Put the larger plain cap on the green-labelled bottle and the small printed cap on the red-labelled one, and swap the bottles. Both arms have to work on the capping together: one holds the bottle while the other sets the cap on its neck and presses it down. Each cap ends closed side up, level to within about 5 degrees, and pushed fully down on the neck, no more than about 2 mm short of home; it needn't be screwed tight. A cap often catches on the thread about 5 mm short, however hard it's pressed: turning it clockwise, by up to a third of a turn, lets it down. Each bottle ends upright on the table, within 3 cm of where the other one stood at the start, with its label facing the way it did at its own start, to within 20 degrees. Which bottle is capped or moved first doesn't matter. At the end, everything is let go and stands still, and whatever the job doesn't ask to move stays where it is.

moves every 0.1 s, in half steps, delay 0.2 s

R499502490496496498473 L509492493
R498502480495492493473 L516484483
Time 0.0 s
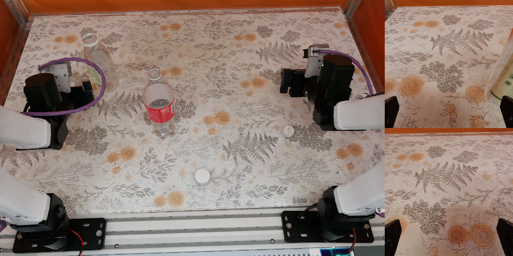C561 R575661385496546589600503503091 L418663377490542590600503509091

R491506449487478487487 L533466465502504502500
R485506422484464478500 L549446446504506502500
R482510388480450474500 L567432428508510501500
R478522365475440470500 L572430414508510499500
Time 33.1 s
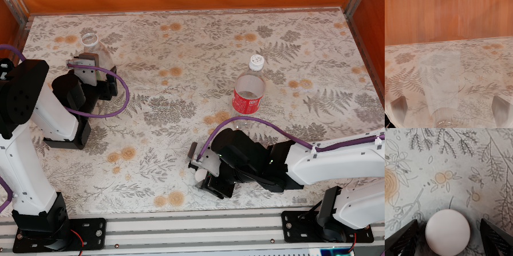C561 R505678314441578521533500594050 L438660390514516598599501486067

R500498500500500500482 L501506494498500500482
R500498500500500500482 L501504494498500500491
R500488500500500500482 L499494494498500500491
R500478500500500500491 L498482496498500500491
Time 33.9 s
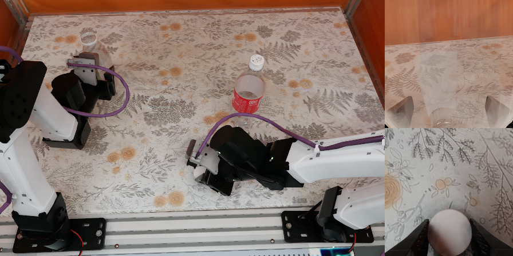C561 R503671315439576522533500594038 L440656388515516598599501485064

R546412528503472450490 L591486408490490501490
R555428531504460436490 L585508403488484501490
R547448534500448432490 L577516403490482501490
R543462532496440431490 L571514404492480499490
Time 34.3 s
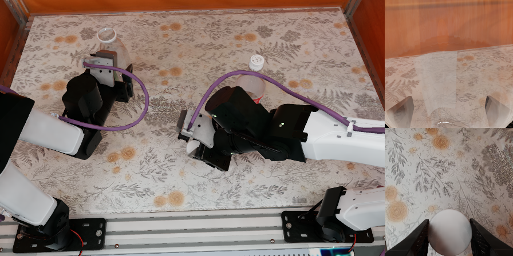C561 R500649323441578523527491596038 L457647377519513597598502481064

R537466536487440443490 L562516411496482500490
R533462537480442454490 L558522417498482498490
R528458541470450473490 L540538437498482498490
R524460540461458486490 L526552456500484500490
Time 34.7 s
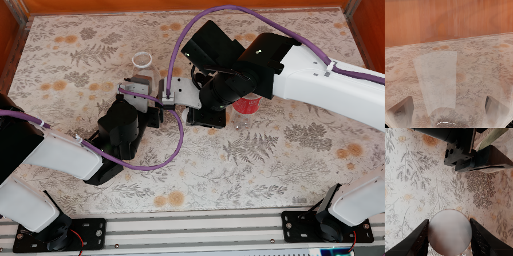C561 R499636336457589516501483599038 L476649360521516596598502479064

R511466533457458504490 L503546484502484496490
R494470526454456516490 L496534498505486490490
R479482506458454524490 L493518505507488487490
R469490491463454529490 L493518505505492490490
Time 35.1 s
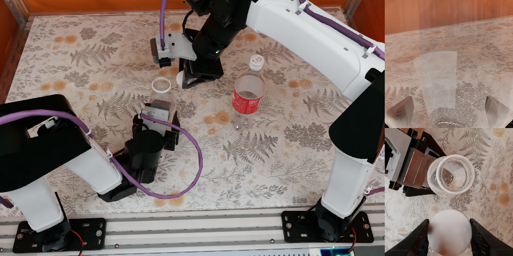C561 R495626354454589499480491598038 L482660352516518597598506482064

R476498472468462523490 L496516504
R485498466472470518490 L498516502
R501500466475482510490 L500514500493500505490
R511502469478490502490 L500510500493500505490
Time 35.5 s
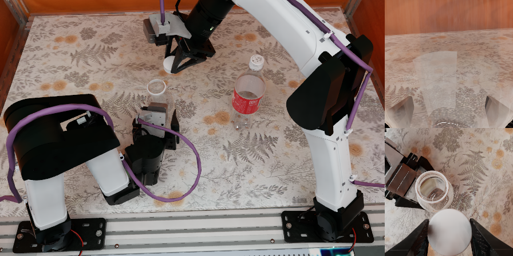C561 R488624358443580483463493593038 L482660353514513598599500486064

R517506471480496498490 L500510500493500505490
R516508475480498496490 L500510500493500505490
R516510477480498494490 L500510500493500505490
R518510478480500494490 L498510500493500505490
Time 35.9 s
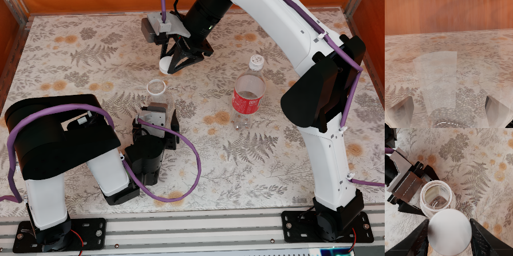C561 R487623357441578480459493591038 L482660353514513598599500486064

R518510480480500494490 L500510500493500505490
R518512480480500494490 L500510500495500506490
R518512480480500494490 L500510500495500506490
R518512480482500494490 L500510500495500506490
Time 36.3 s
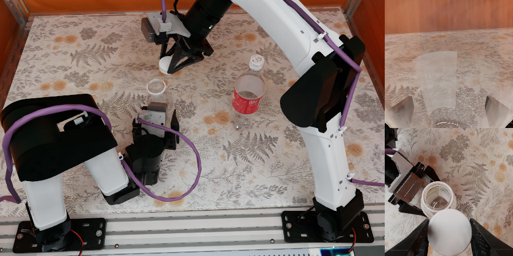C561 R487623356441578479459493591038 L482660353514514598599500486064

R518512480482500494490 L500510500495500506490
R518512480480500494490 L498510500495500506490
R518512480480500494490 L498510500
R518512480480500494490 L498510500
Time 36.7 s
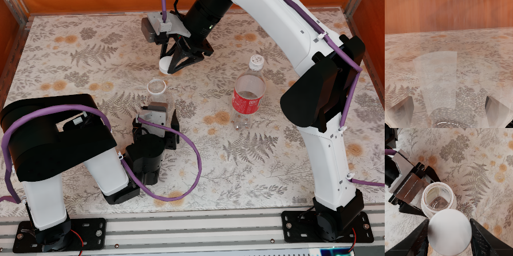C561 R487623356441578479459493591038 L482660353514514598599500486064

R518512480480500494490 L498510500
R514512479481502492490 L500504500498500502490
R510514477481502492490 L500500500500500500490
R498516474483502492490
R489518469483500492490
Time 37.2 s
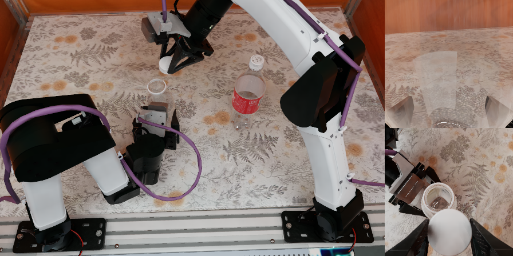C561 R487623356441578479458493591038 L482660353514515598599500486064

R479520466481502492490
R469520463483502492490
R469524469483504492490
R474524478486504495490
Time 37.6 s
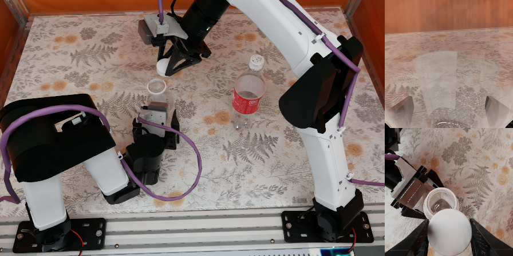C561 R485623354442578477458495590038 L482660353514515598599500486064

R483522486486506495490
R491524489486506495490
R499526490487506493490
R501526488487504491490
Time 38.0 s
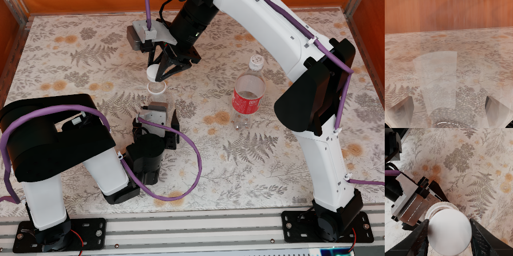C561 R480623352441577477457495590038 L482660353514515598599500486064

R503520486487504493490
R505518486487504493490
R505518486487504493490
R505520486487502491490
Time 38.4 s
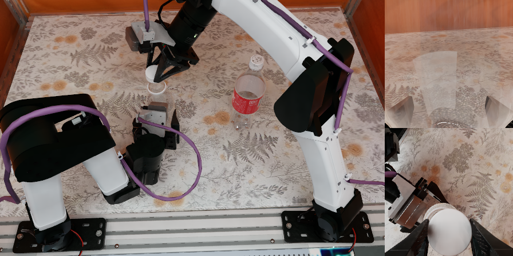C561 R480624352441577477458495591038 L482660353514515598599500486064

R507520487487502491490
R507518485487502491490
R507518485487502493490
R507518485487502493490
R507518485487502493490
R507518485487502491490
R507518485487502493490
R507518487487502493490
R507518487487502493490
R505514486489502493490
R505514486489502493490
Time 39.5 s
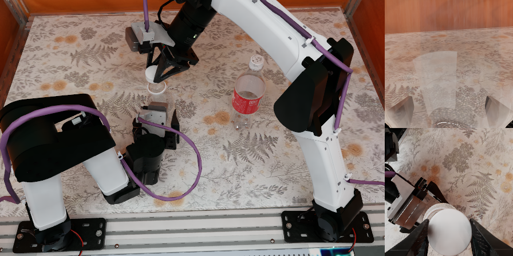C561 R480625352441577476458496591038 L482660353514515598599500486064

R505514486489502493490
R505516486489502493490
R505514486489502493490
R505514488489502493490
R505514488491502493490
R505514488491502493490
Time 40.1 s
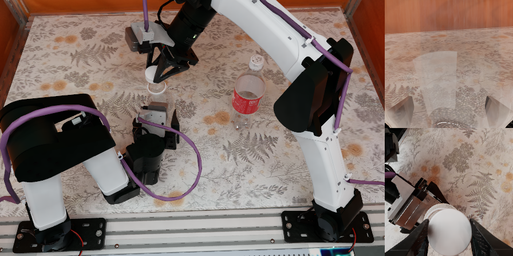C561 R480625352441577476459496591038 L482660353514515598599500486064

R505514488490500495490
R507514489490500495490
R507514491490500495490
R507512491490500495490
R507510491492500495490
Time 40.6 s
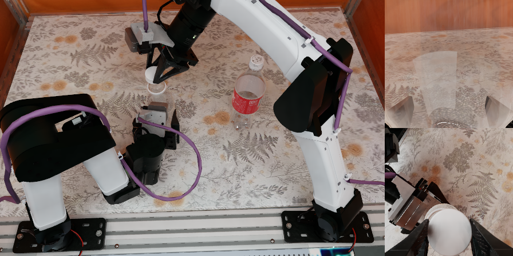C561 R480625352441577476459497591038 L482660353514515598599500486064

R505510490492500495490
R505510490492500495490
R505510490492500495490
R505510490492500495490
R505510490492500495490
R505510490492500495490
R505510490492500495490
R505508492492500495490
R505504494494500497490
R502500496
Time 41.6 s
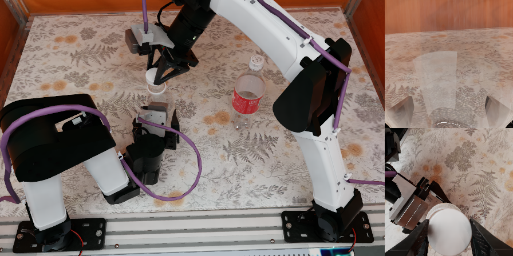C561 R480626351442578475459499591038 L482660353514515598599500486064

R500494498
R500492498
R500492498
R500492498
R500492498
R500492498
R502486496502500504506
R504482496503500506500
R505484494505500507500
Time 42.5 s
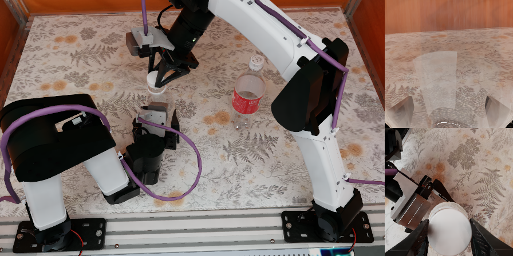C561 R480628351444578473459502591038 L482660353514514598599500486064

R504480498509502507500
R506478501511502507500
R506486503509502507500
R504490502510502505500
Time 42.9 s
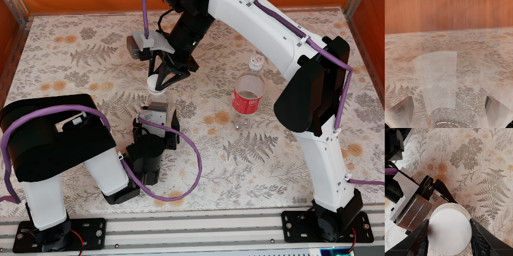C561 R480629350443577472459503591038 L482660353514514598599500486064

R504494502508502505500
R506498505506514501500
R505500507506528499500
R505500509506546499500
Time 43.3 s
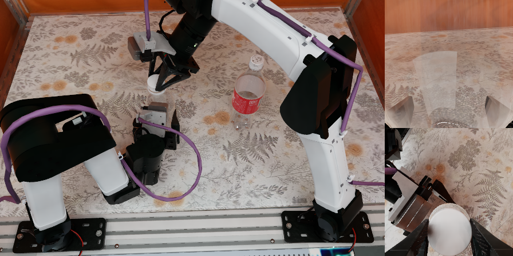C561 R480629350441577474459500591038 L482660353514514598599500486064

R505498509504560496500
R503498510504576496500
R501498512502588496500
R503496514500600498500
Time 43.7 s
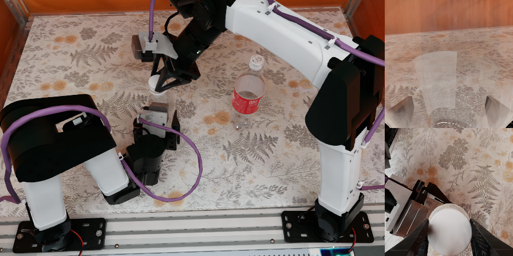C561 R481629350436576489482499598038 L482660352514514598599502485064

R503496516498608500500
R503494514498614502500
R505494514498620504500
R509500515498622502500
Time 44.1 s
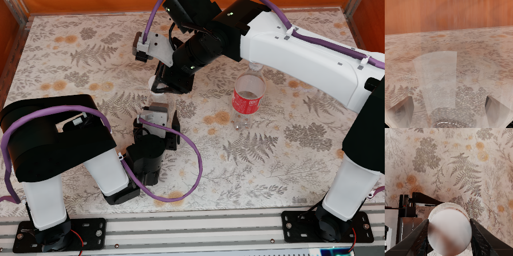C561 R481630350438577516523498597038 L482660352514514598599501485064

R513508513498624500500
R517504512500622500500
R515502511500620500500
R519504510502616500500
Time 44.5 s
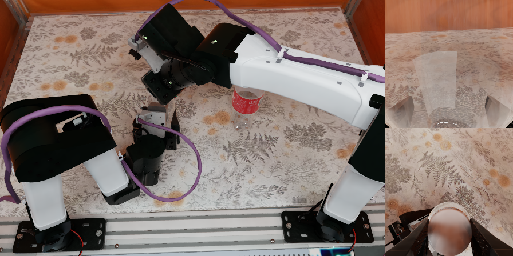C561 R480631351457578545571498570038 L482660352514514598599499486064

R523502508504610500500
R526502506506600501500 L504500498499502506490
R526502506506592503500 L504500498499504506490
R524502504508578503500 L504500498499502506490
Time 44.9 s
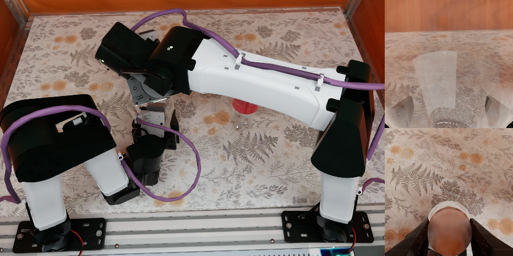C561 R480631352490579561598497520038 L481660352513514598599497487064

R522502504508568503500
R520502502508548503500
R518500504508530501500
R514500503506518501500
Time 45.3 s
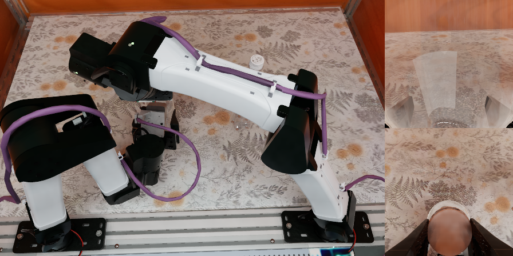C561 R481631352507579561600497492038 L482660352513514598599498487064

R508498505506512501500
R502500504504508500500
R498504504504506500500
R498504504
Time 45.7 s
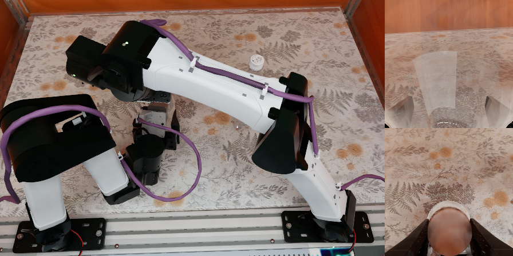C561 R482631352511578561599499483038 L482660352514515598599500486064

R498502504
R498502504
R498502504
R498502504
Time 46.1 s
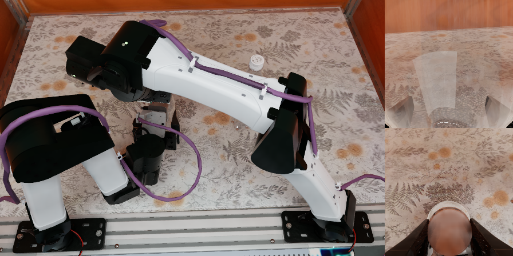C561 R482631352512578561598499482038 L482660352514515598599500486064

R498502504
R498502504
R498502504
R498502504
R496502504
R496502504
R498502502
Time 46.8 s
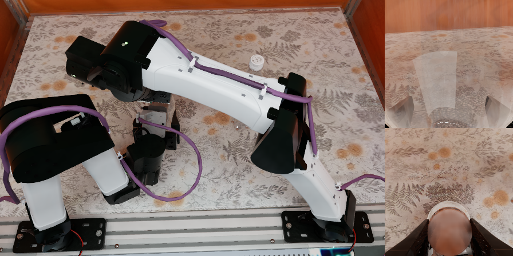C561 R482631352512578561598500482038 L482660352513515598599500486064

R498502502
R498502502
R498498502502500500532 L500500500502500500528
R500496500502500500532 L500500500502500500528
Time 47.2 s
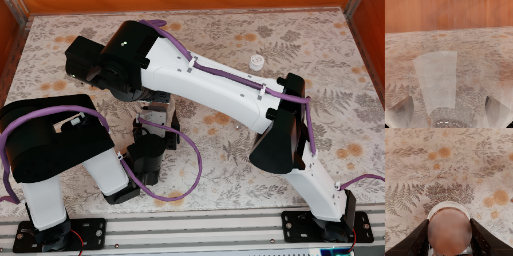C561 R482631352512578561598499481038 L482660352513515598599500487064

R500492502504500498518 L500500500502502500518
R505484507
R507468509508500503500 L501494494
R507454511509500507500 L499486488500504500500
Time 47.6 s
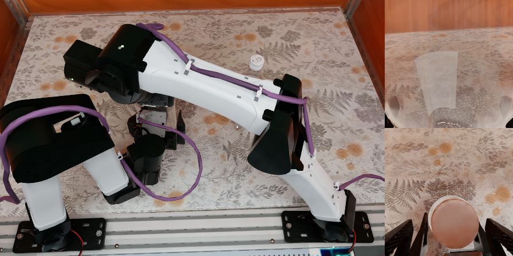C561 R481633350512579560598499482069 L482660352513515598599500487090

R507414511514502519500 L495468469500510502500
R507378511519502532500 L490452453498514504500
R525358514518492528500 L484446438497518506500
R545350516514480521500 L478452432495520508500
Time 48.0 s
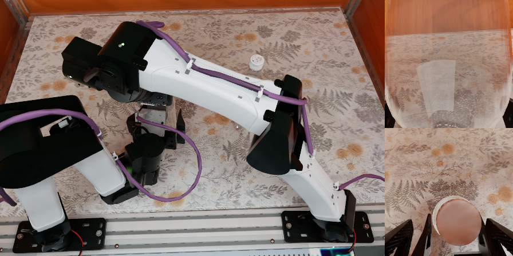C561 R479630351509579561598503482069 L482656351515514598599499485090

R591350516505462509500 L472468431495520514500
R629358522498448496500 L468480433492520517500
R661388521495446489500 L494486435492524519500
R659416515495444489500 L522486434492530519500
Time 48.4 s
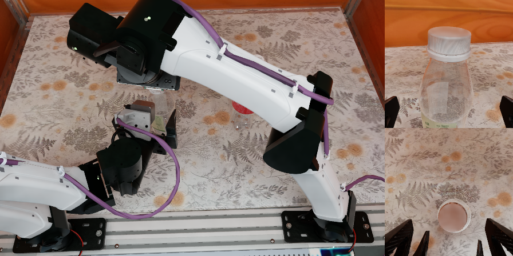C561 R485616350498580560599509491069 L480640340526509596596493474090

R654448502497448494500 L572488442490536521500
R645458497500452500500 L609474454490538519500
R643460497511460507500 L638464481493534513500
R641456497521464512500 L653472498495532514500
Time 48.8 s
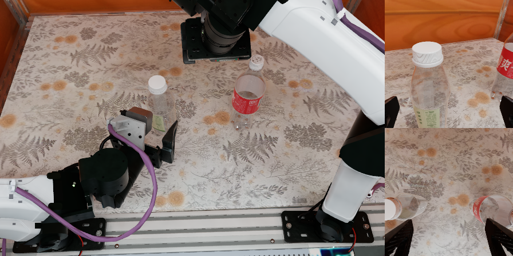C561 R514608352493587549599502510069 L484632331540512591592496460090

R639456497533472513500 L655486518497526512500
R639454501541478512500 L654488532499524506500
R620456503548482506500 L631492540502518500500
R604456508552486503500 L610502546504512496500
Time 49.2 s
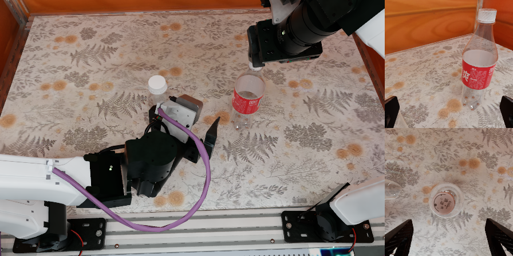C561 R544608348486587548598505519069 L510627332550518585586502449090

R567458512548486500500 L575510535505510492500
R543458516542488498500 L552510527505508490500
R516456522536488497500 L531500515503506490500
R506458521532490499500 L525490510503506488500
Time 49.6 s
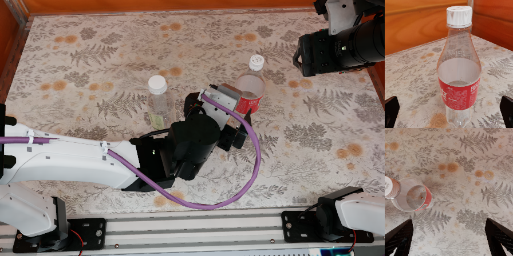C561 R559607346486580558598503520069 L522631338551520584585505447090

R504460518528494499500 L522486506503506488500
R507460517526496500500 L520490504503506490500
R507460515526498500500 L518492504503506492500
R507460515526498500500 L518494504503506492500
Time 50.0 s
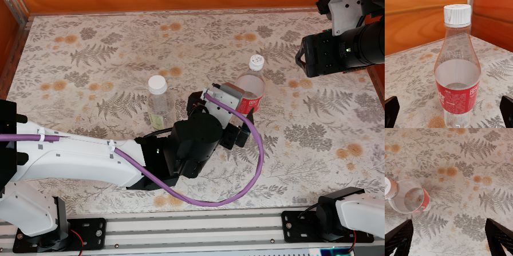C561 R559607347484579559597502523069 L523631339551519584585504447090

R507460515526498500500 L518494504503506492500
R507460515526498500500 L518494504503506492500
R507460513526498500500 L518496504503506492500
R507460513526498500500 L518496504503506492500
R507460513526498500500 L516496503503504494500
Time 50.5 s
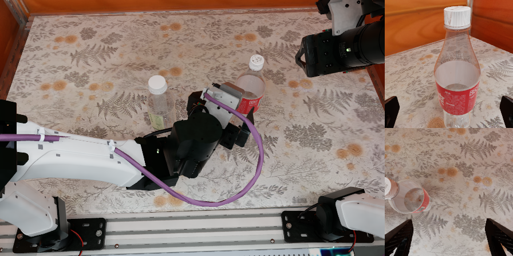C561 R559607347484579559597502523069 L523630339552518584585503447090

R507460513526498500500 L512494505501504494500
R507460513526498500500 L512494505501504494500
R507464513522500502500 L512494505501504494500
R505474514516500501500 L512494503501502494500
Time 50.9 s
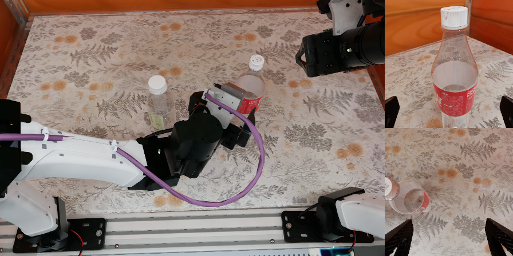C561 R559606347484578561597501524069 L524630339552518583584503446090

R501486514510500501500 L510494503501502494500
R499492512506500501500 L510496503
R499494510 L510498503
R499496508 L510498503
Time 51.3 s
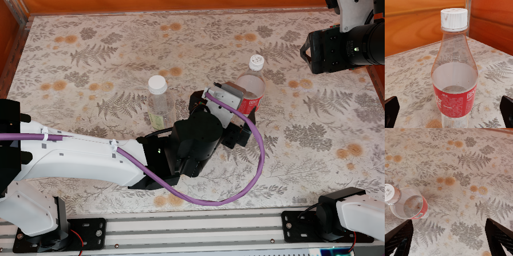C561 R560603348483573566597500524069 L524630339553517583584503446090

R499496508 L510498503
R499496508 L510498503
R499494508 L510498503
R499494508 L508496503
R499494508 L506494503
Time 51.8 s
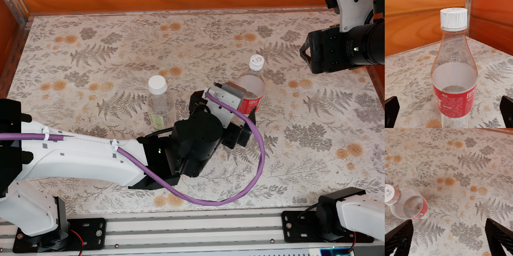C561 R560603348483573566597500524069 L524631339553517583584503446090

R499496506 L504494500
R499496506 L504496500
R499496506
R499496506
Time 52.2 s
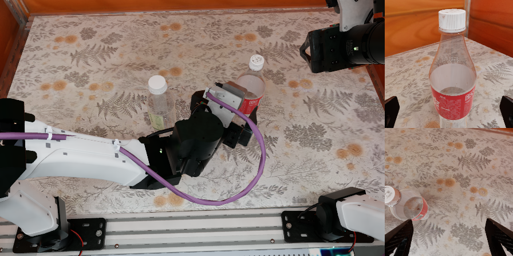C561 R560603348483573567597500524069 L525630339553517583584502446090

R499496506
R500498504
hold
hold
hold
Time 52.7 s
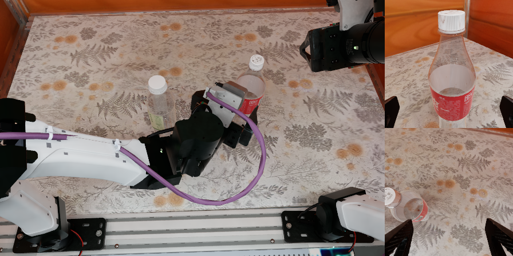C561 R560602349483572567597500524069 L525630339553516583584502446090

hold
L504504504
L507508509
L516520522500498500500
L525528530500496500500
L532538541502494500500
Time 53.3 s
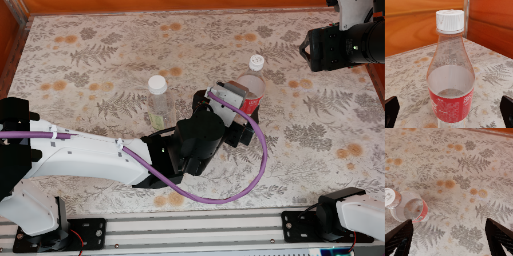C561 R560602349483572567597500524069 L526631340554516583584501446090

L536544547502492500500
L532546549502492498500
L528546547502492498500
L521540538502494498500
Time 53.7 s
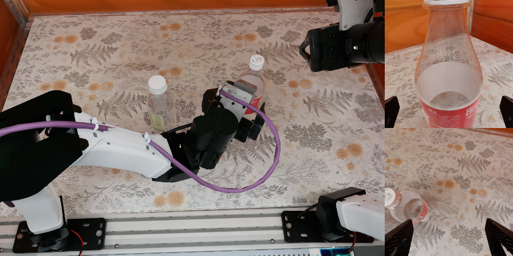C561 R560602349483572567597500524069 L532639347550517585586502449090

L517534530502494498500
L510522517
L507514511
L500506504
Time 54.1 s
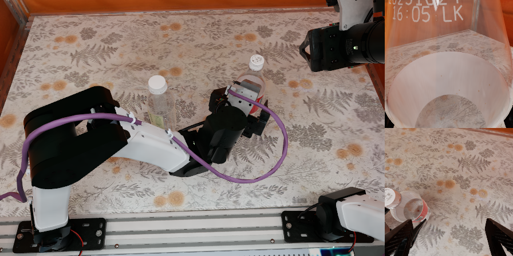C561 R560602349483572567597500524069 L535646354547517587588502452090

L500504504
L498504502
L498506502
L496506502
